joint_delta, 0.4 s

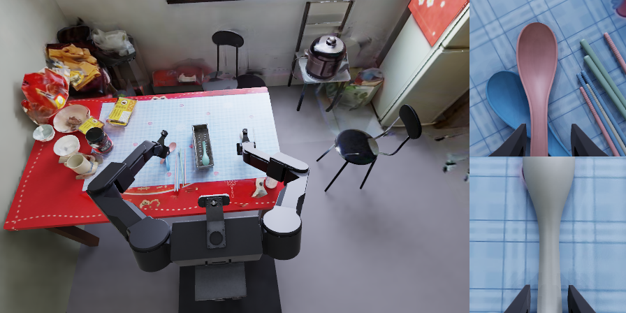R joints -55 23 80 -70 -77 -46 39, 581 -156 17, 50 0 -86, 0 -100 0, 26. L joints 62 -43 -82 65 75 -5 -46, 576 282 58, 38 -22 -90, -48 -88 1, 31. Camera -181 -47 1259, 50 -3 -87, -8 -100 -1

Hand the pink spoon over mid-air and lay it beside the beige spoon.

R479513501456505469533501 L493525495442493470513501
